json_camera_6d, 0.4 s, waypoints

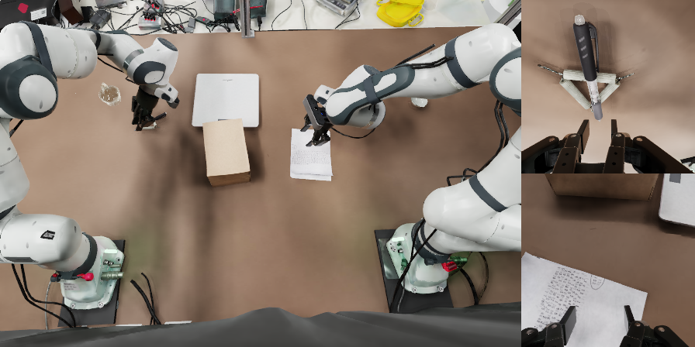R 172 -136 1141, -44 44 78, -26 -89 36, 61. L -471 -187 1156, -51 64 58, 56 75 -33, 31. Camera 1039, 1 -39 -92
{"right": {"position": [0.172, -0.136, 1.141], "rotation": [-0.859, 0.045, -0.510, -0.262, -0.894, 0.363], "gripper": 0.061}, "left": {"position": [-0.471, -0.187, 1.156], "rotation": [0.649, -0.156, 0.745, 0.565, 0.754, -0.334], "gripper": 0.031}}

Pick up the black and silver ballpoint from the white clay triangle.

{"right": {"position": [0.173, -0.137, 1.141], "rotation": [-0.858, 0.044, -0.512, -0.262, -0.895, 0.362], "gripper": 0.061}, "left": {"position": [-0.472, -0.182, 1.173], "rotation": [0.636, -0.184, 0.750, 0.585, 0.749, -0.312], "gripper": 0.031}}
